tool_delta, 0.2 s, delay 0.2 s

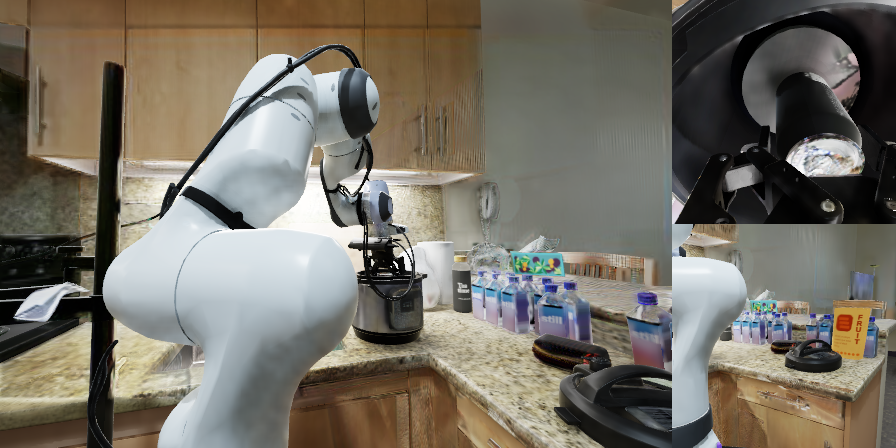R 166 179 917, 12 98 13, -74 0 67, 80. Camera 334, 0 -3 100, 100 2 0

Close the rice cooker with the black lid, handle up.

R492498450500500500499
